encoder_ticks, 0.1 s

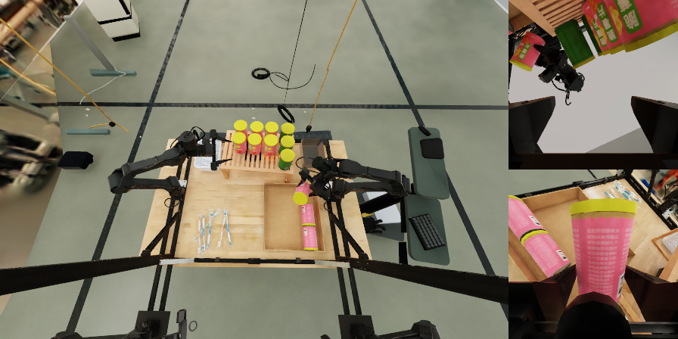R joints -15 44 38 -52 -26 -61, -23 -249 158, -29 59 -76, 64 71 30, 68. L joints 32 58 42 7 26 31, 123 122 308, 9 -99 -14, 90 2 44, 79. Camera -287 -8 1014, 40 2 -91, 1 -100 -1
1879,2545,2484,1460,1749,1359,68,2415,2710,2523,2129,2343,2400,79

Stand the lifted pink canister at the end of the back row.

1883,2517,2464,1495,1743,1410,57,2424,2713,2531,2123,2376,2430,80
